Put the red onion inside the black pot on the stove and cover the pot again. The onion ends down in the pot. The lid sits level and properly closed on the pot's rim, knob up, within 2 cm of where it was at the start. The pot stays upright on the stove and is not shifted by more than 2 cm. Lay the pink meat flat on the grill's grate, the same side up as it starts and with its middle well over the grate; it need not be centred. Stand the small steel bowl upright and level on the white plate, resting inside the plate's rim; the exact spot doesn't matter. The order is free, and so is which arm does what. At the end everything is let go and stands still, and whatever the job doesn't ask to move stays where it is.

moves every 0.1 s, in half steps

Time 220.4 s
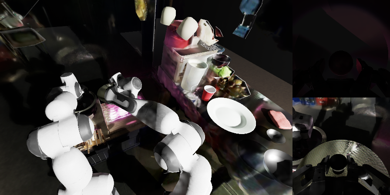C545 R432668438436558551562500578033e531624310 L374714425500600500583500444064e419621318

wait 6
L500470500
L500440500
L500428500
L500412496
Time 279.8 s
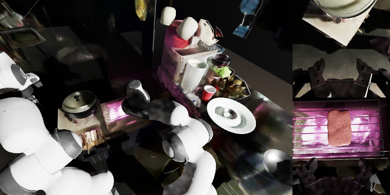C545 R470710435485594531591500541085e541625318 L340657380500600500583500445064e418616293

hold
hold
hold
hold
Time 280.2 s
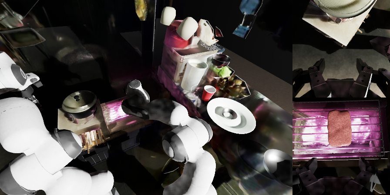C545 R469710435485594531591501541085e541625318 L340657380500600500583500445064e418616293

hold
hold
hold
hold
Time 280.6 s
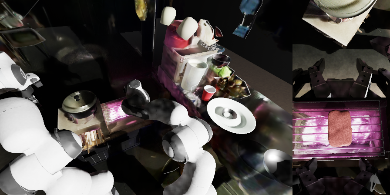C545 R469710435485594531591501541085e541625318 L340657380500600500583500445064e418616293

done
